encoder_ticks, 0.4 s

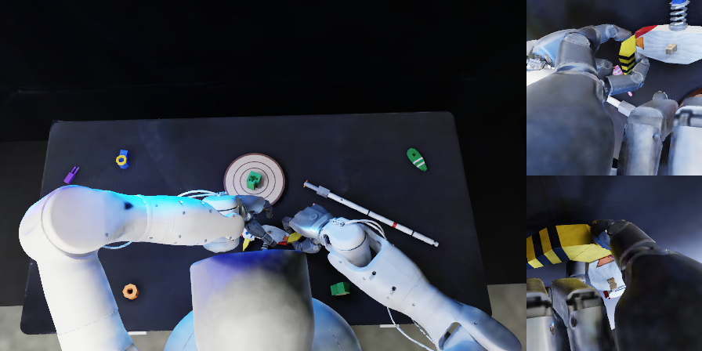R joints 28 -47 37 106 -128 21 -6, 358 -79 21, -8 24 -97, -95 -31 0, 18, tips -44 -81 199, -43 -107 199, -26 -75 100, -5 -78 94, 13 -85 83. L joints 117 -20 -50 108 -25 -15 -26, 358 -10 104, -36 -36 -86, 89 12 -43, 77, tips -54 54 199, -55 144 199, -25 76 99, -4 79 94, 15 84 84. Camera 67 -8 1231, 36 0 -93, -1 -100 -1
2365,1515,2465,3250,591,2292,1981,18,-44,-81,199,-43,-107,199,-26,-75,100,-5,-78,94,13,-85,83,3379,1818,1479,3272,1759,1878,1755,77,-54,54,199,-55,144,199,-25,76,99,-4,79,94,15,84,84

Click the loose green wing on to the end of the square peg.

2363,1514,2464,3250,590,2290,1980,31,-47,-75,201,-45,-113,201,-26,-75,100,-5,-78,94,13,-85,83,3379,1818,1479,3272,1759,1878,1755,80,-54,55,199,-55,144,199,-25,77,99,-4,79,94,15,84,84
